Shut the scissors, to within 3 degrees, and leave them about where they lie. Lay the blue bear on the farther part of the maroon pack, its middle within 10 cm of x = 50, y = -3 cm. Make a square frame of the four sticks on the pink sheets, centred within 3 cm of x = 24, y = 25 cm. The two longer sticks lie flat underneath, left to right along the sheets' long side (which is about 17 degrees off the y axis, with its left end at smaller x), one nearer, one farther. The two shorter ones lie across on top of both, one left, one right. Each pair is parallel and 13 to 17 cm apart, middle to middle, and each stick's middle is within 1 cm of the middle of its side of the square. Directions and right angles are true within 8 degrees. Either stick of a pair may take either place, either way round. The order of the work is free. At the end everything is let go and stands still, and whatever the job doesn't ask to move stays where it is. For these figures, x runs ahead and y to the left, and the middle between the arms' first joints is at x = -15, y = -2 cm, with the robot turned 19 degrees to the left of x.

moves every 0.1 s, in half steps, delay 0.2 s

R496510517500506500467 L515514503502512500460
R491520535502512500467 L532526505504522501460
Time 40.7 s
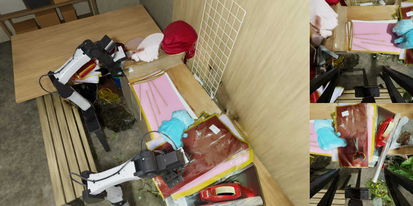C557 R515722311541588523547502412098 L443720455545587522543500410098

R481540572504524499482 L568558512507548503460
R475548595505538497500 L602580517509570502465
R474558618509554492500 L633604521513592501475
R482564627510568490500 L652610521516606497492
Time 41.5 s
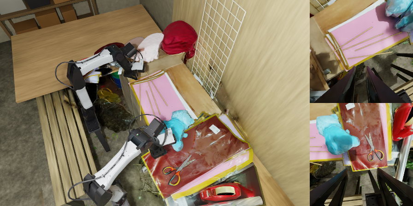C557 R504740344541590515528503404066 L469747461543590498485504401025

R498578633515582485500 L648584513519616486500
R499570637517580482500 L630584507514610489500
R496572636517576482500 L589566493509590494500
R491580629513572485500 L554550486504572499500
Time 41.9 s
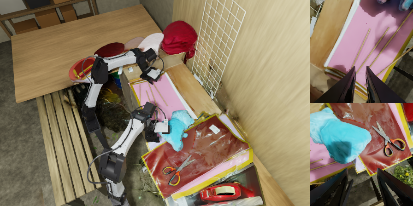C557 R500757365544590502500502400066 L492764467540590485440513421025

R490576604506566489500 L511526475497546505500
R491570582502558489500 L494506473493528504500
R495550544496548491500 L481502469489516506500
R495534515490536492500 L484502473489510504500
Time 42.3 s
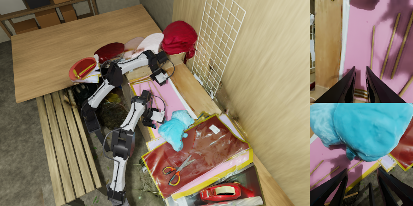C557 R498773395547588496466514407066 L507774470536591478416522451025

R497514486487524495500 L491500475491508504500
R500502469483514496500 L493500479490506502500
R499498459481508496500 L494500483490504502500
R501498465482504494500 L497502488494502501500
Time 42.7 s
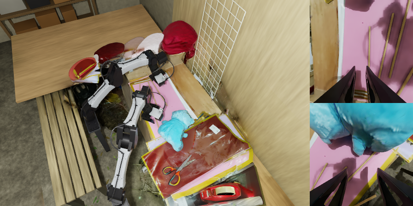C557 R497779404547588492451518415066 L506774468533591476413520454025

R502502469484504493500 L500504492
R502504473484502493500 L501506496
R501504475485502495500 L500506500
R500506480487500499500 L500506502
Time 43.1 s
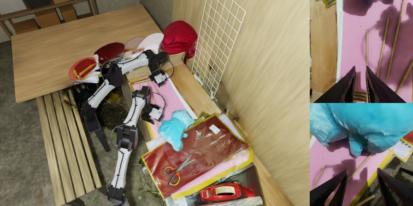C557 R497778402547587489449517416066 L505773466533590473413518455025

R499506488492500500500 L498506502
L498506502
hold
hold
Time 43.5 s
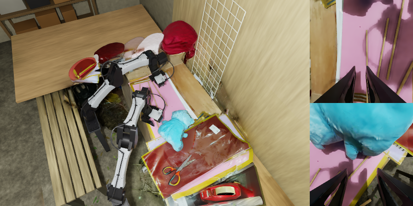C557 R497779400548586484449513415066 L505774466533590472412518455025

hold
R501500504
R499500504
L500496502
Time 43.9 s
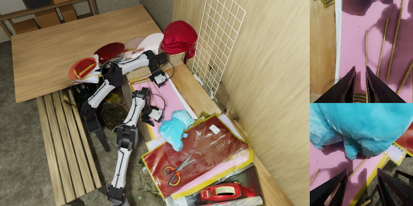C557 R497779399549586483449512415066 L505774466532590472412517455025

L500496502
L500496502
L500496502
R507496496 L494512509505498505500
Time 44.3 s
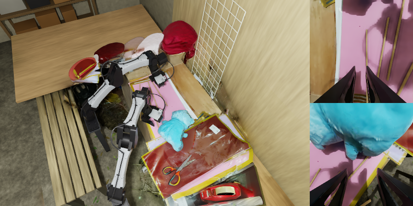C557 R497779400549586484449513415066 L505774466532590472412517455025

R514494491 L489526517512498510500
R531488483500498500500 L478562529521496520500
R542484477 L471590539529496529500
R566472472506496499500 L475590534524496528500
R580454475512494497500 L483582526517498523500
R590446479516492497500 L489568515510498516500
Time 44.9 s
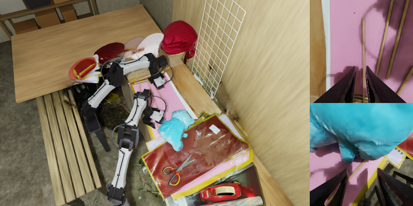C557 R500783396547586479449507414066 L502783469524595479412512455025

R591448485517492494500 L490556508505498513500
R590460483515490495500 L493536504502500510500
R588466481513490495500 L499522504503500505500
R588466481513490495500 L498516502
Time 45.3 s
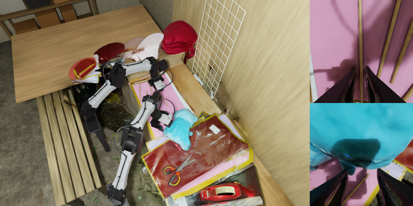C557 R513780390547586480449508414065 L500792471517597483411508455025

R592464480513492495500 L498510502
R591468476513492495500 L498510502
R589470477512492497500 L498510502
R589472475512492497500 L500510502
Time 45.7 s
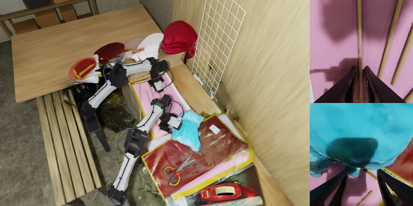C557 R524779386548586482451510413065 L500793471517597483411507455025

R591470476512492497500 L498508502
R594470480513492495500 L498508502
R593470486513490495500 L498508502
R584478490513490495500 L498508502
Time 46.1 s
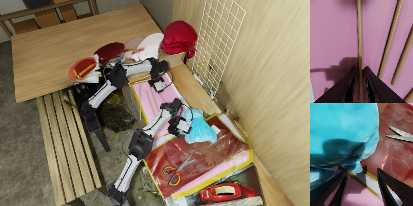C557 R538778379548586483452510413065 L500793471516597484411507455025

R574486494511490496500 L498508502
R557496500510490498500 L498508502
R546500504508492498500 L498506502
R531500512508492498500 L498506500
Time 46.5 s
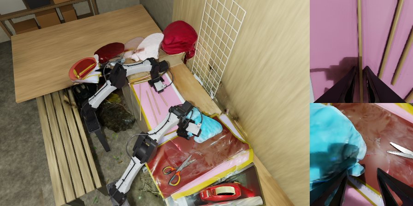C557 R550775374549586486453512412065 L500793471516597484411507455025

R521500514508494498500 L498506500
R515500513508494498500 L500506502
R513500514508496498500 L498506500
R513500514508496498500 L498506500
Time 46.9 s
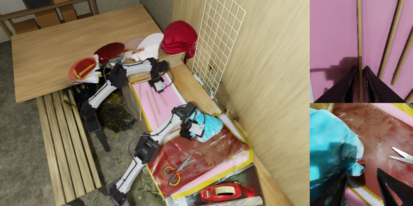C557 R553775374550586487455512412065 L500793471516597484411507455025

R513500514510496498500 L498506500
R513500512510498498500 L498506500
R510500510508498498500 L498506498
R505502503 L498504498
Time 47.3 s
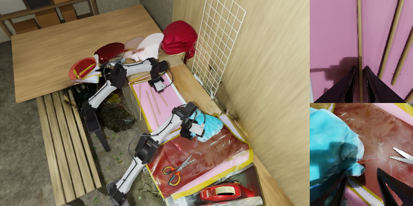C557 R554775375550586489456514411065 L500793471516597484411507455025

R500502500 L498504498
R496502499 L498504498
R495500497 L498504498
R495498497 L498504498
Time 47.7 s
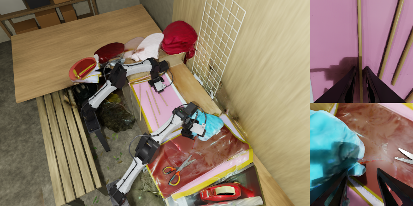C557 R555775376551586492457517411065 L500793471516597484411507455025

R495498497 L498504498
R495498497 L498504498
R495498497 L500504498
R495498497 L498504498
R495496497 L498504500
R495496497 L498504500
R494486493498490500492 L498502498
R493476487496480499492 L500498498
R493464485495458497500
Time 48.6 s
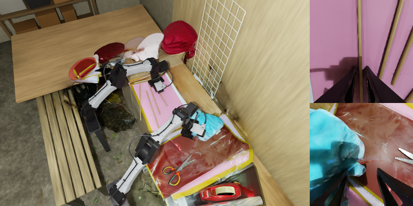C557 R555776376550586491457516411064 L500793471515597484411507455025

R502444489500440490500
R512430497504418483500
R520426508507400476500
R523438520507386474500
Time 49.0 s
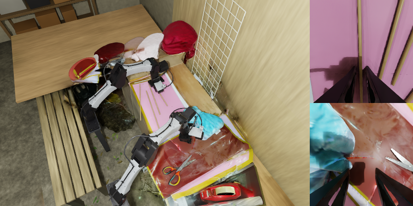C557 R549778370545589494475506403058 L500793471515597484411507455025

R522450528507378474500
R520458535507374474500
R515458534506372472500
R509456533508374472500
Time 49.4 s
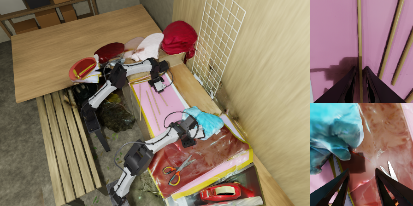C557 R548775366544588518526507404058 L500793471515597484411507455025

R504452530509378474500
R502452530509398476500
R500456529510418479500
R500462529509444484500
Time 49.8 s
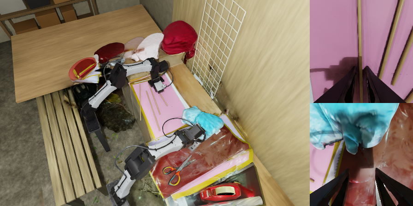C557 R549775366531586540573506432058 L500793471515597484411507455025

R501474524508466490500
R504484518507482494500
R509486514507490494500
R513486514507494494500
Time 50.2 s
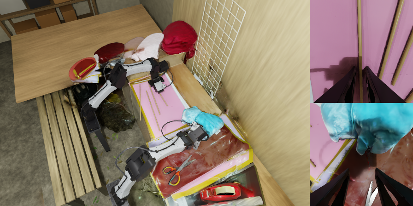C557 R548771368523584549589502454058 L500793471515597484411507455025

R513486514507496496500
R515486511505498497500
R512492510
R505500505
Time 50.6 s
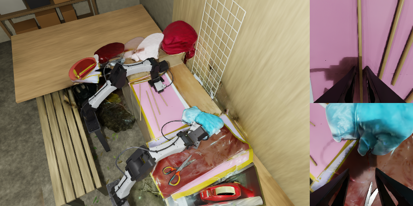C557 R548770369523583551590502457058 L500793471515597484411507455025

R500506502
R500504500
hold
hold
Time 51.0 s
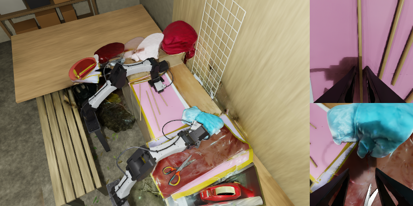C557 R549769369523582552590502457058 L500793471515597484411507455025

hold
R504510509502506498494
R506520519503510497494
R514546536507518496500
R517570550507524496500
R520582557507524496500
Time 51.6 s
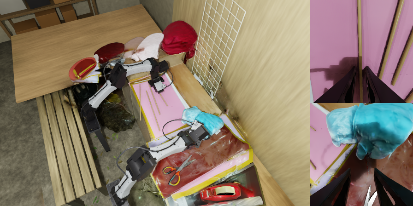C557 R550770371525581554590501456052 L500793471515597484411507455025

R528576555507522494500
R532550542505518493500
R533532528505514493500
R527514521503510493500
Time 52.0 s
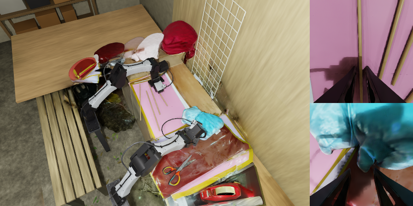C557 R552783379529580553586503449052 L500793471515597484411507455025

R523504522503506493500
R518496517503506493500
R511492514503504493500
R509490512501504494500
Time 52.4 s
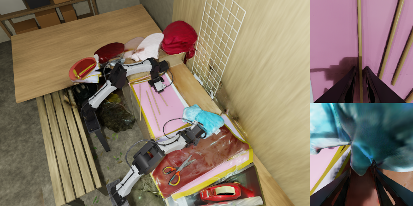C557 R554788381531579553584503446052 L500793471515597484411507455025

R506492511501504494500
R506492509501504494500
R506492509
R506494507
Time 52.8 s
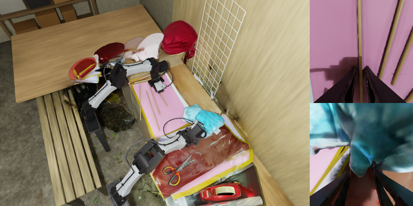C557 R555788381532579553584503446052 L500793471515597484411507455025

R503496503
R502496502
hold
hold
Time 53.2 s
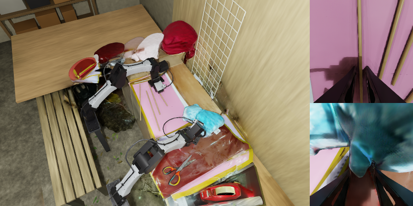C557 R555787383534578553583501445052 L500793471515597484411507455025

hold
hold
R496496499500508500500
R493494497502518500500
R489490498503532497500
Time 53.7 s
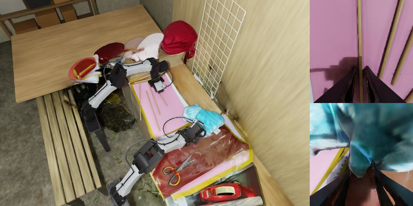C557 R556787383535578552583501444052 L500793471515597484411507455025

R487484499505544497500
R497464507509552492500
R511446514512558487500
R519448512510554488500
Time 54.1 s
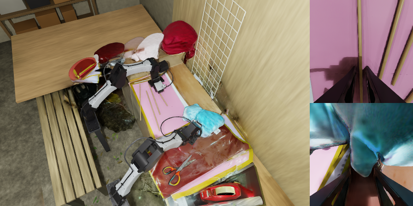C557 R553791384540579547575501434052 L500793471515597484411507455025

R520454508508548488500
R522456499506534491500
R523464493505522493500
R516478488503514495500
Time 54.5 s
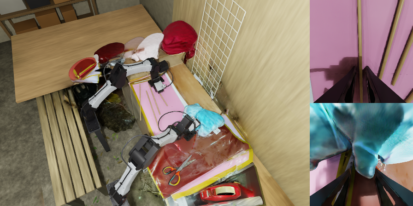C557 R553787388553576539559501419052 L500793471515597484411507455025

R512482489501508496500
R510482492501506496500
R510482492
R509482494
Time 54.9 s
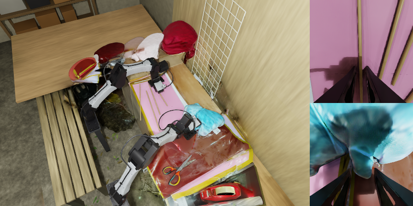C557 R554786388556574537554501416052 L500793471515597484411507455025

R505484497
R504484499
R502484500
R502484500
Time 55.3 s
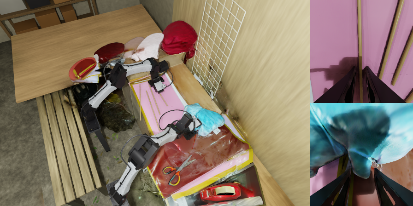C557 R554786387557574536553500415052 L500793471515597484411507455025

R502486500
R502490500
R502496500
hold
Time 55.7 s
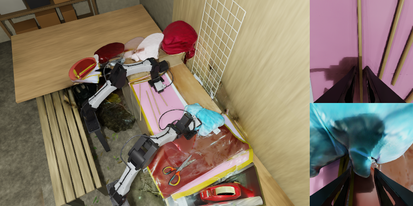C557 R554784387558573536553500415052 L500793471515597484411507455025

hold
hold
R502500502498514502481
R507498503498528502481
R505498503498526502490
